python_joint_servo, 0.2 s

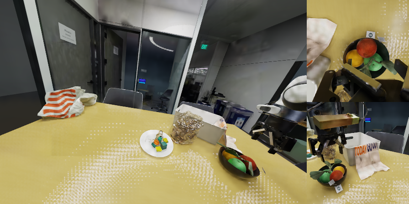R joints -9 -28 -7 -148 -3 123 -86, 378 -112 187, 1 0 -100, -95 30 -1, 88. Camera 87 515 444, 94 -13 -32, -8 -98 17
arm.servo_j([-0.165, -0.487, -0.118, -2.590, -0.059, 2.141, -1.505])
arm.gripper.move(0.088)

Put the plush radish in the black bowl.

arm.servo_j([-0.164, -0.477, -0.111, -2.567, -0.060, 2.109, -1.487])
